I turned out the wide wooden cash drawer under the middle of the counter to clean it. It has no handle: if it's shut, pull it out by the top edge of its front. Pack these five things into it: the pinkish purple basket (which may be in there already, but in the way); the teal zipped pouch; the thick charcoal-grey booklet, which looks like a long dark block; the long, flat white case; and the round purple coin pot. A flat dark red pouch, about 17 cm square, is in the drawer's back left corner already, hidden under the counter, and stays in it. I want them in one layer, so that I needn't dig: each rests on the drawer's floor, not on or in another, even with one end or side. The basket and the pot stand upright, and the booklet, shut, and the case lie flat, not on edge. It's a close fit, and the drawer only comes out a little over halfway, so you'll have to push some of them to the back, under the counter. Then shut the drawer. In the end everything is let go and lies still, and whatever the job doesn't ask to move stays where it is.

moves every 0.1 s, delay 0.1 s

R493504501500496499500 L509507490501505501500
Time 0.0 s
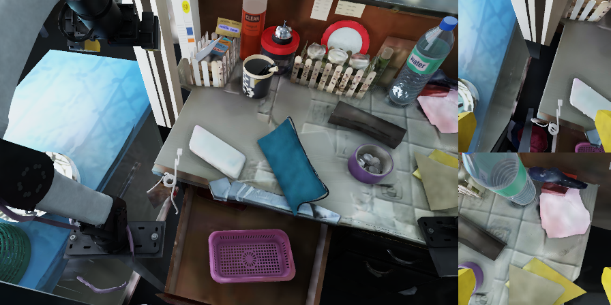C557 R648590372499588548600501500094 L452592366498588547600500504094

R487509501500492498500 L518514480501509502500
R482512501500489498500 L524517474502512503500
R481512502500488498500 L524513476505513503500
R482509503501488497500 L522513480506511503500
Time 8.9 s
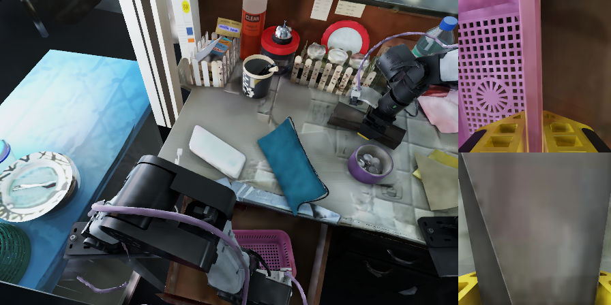C557 R598663376479597510551502586063 L519697278524595521501521402009

R503506496499502500460 L503499501500497500493
R502491499501501501490 L503490501
R500476502503501501490 L504482500499498499493
R500462499503502501490 L503483503499503500493
R499448499504503501490 L505485505499509499493
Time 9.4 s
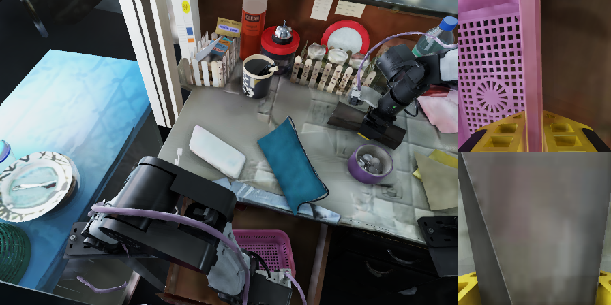C557 R598661375480598508551503586063 L519696278523595521500522402009

R498445498505503502490 L504489505498512499493
R496456484503502500490 L503493507498515500493
R495470469500501498490 L507492506498517498493
R496481463498501497490 L511490502497516497493
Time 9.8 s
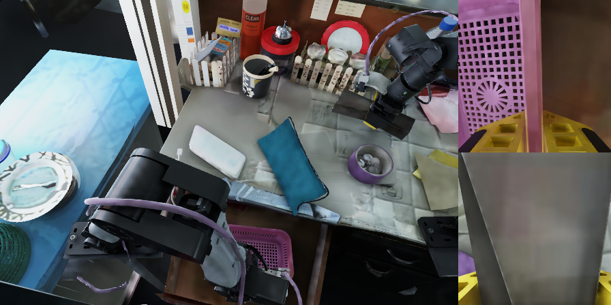C557 R595648372478597511549501587063 L516696281523596519486522403009

R494486461499501498490 L514489501497518496493
R493490461500502498490 L514489501497519496493
R493492465501502498490 L513490501497517496493
R491490466502502499490 L512490500497512496493
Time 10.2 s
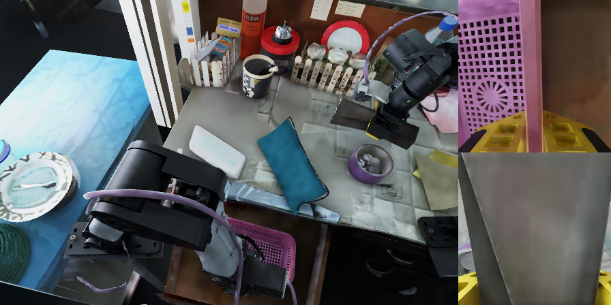C557 R590644358480598508544502590063 L516696283525596514469521407008

R491490466503503499490 L513490498497507495493
R492490469503504500490 L512490497497504495493
R491490468503504500490 L511490497497501495493
R490490469503504500490 L511490498497500496493
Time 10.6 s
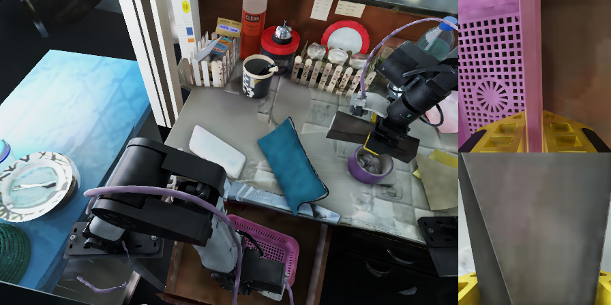C557 R585641346479598508541502591063 L517696282526596512464521409008

R491492471503504500490 L511490498497500496493
R489491471503503501490 L511489498497500496493
R488490474503504501490 L511489498497499496493
R487489476503504502490 L511489498497499496493
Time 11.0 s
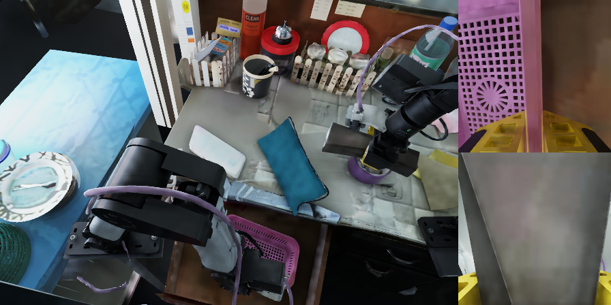C557 R580640336479598507538501593063 L517696282526596512464521409008

R491490486503505502490 L511489498497499496493
R493490491504505502490 L511489498497499496493
R493489493505505503490 L511490498497499496493
R491488492505504503490 L511489498497499496493
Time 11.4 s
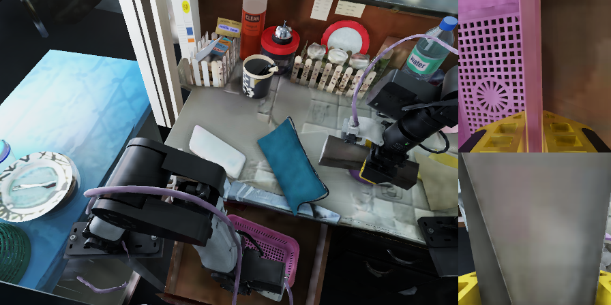C557 R577640329481598506537502593063 L517696282526596512464521409008

R491488494504504504490 L510491499497499496493
R492487498504504504490 L508493499497499497493
R493488500504504504490 L508493499498499497493
R493489500505503504490 L508493499498499497493
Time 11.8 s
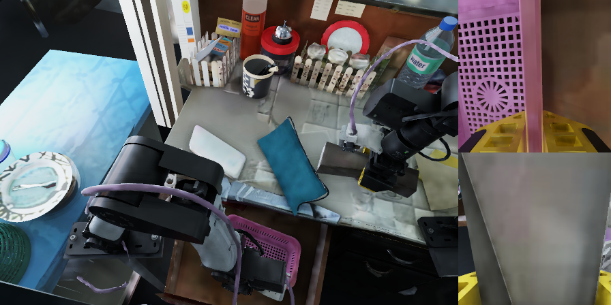C557 R575639324481598505536503593063 L518695282527596511464520409008

R494490500504503504490 L508493499498499497493
R494490500504503503490 L508493499498499497493
R494490502504504503490 L508493499498499497493
R495490504505504504490 L508493499498499497493
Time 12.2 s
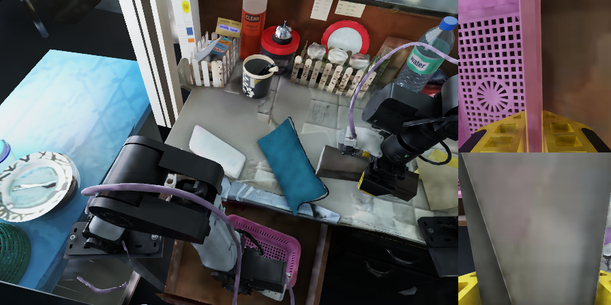C557 R574638322481598504536503593063 L518695282527596511464520409008

R496492506505504503490 L507494499498499497493
R497493507505504503490 L505496499
R497493508504503503490 L504498499
R497493508504503503490 L503499499
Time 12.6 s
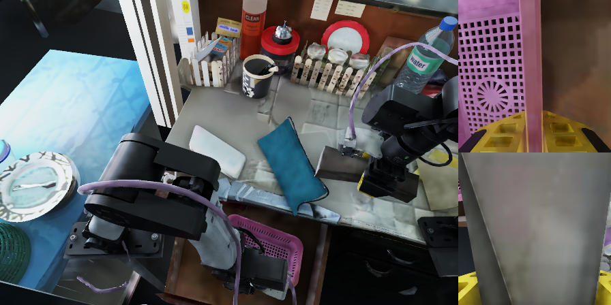C557 R574638322481598505536502593063 L519694282528595510465520409008

R497493508504503503490 L503499499
R497493508504503503490 L503499499
R497493508504503503490 L503499499
R497493508504503503490 L503499500
R497493507504503503490 L503499500
R497493506503502503490 L502499500
R497494504502502503490
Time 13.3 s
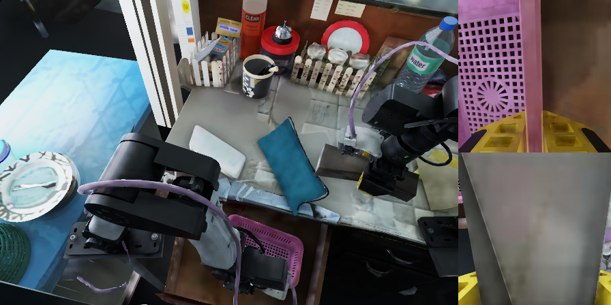C557 R574638323481598507537501593063 L519693282529595510465520408008

R497495503502501503490
R498495503502501503490
R498496503502501503490
R498496503502501503490
R498496503501501503490
R498496503501501503490
R498495502501501503490
R497496501501500503490
R497496502501500503490
R498496502501501503490
R498496502501500503490
R497496502501500503490
R498496502501500503490
R497495501501500503490 L512504505500501502493
R497496501501500503490 L523508510501503503493
R497496502501500503490 L529510517501504503493
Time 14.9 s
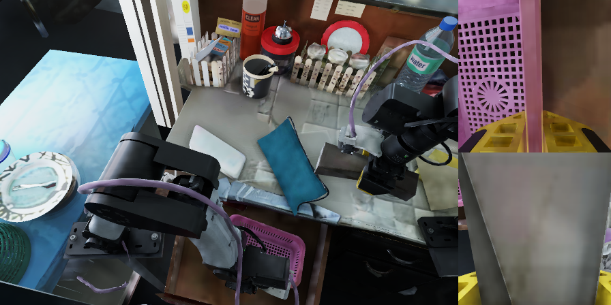C557 R574638323481598508538500593063 L527692284533594509467520408008

R498496502501501503490 L521515521502505506493
R498496502501500503490 L506517524502506508493
R498496502501500503490 L502516525501505508493
R497495502501500503490 L504513526501505506493
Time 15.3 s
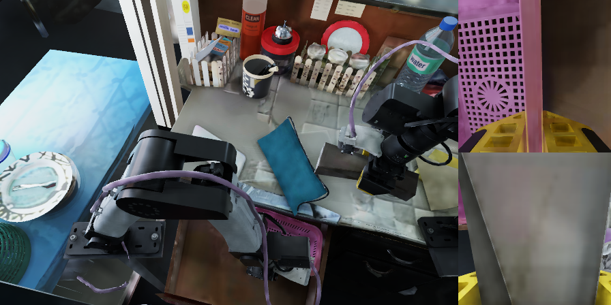C557 R574638323481598508538500593063 L533693291531595509466520408008

R497496501501500503490 L504512526500505505493
R497496501501500503490 L504514519500505503493
R497496502501500503490 L504515512500505501493
R498496502501501503490 L502518507500505502493
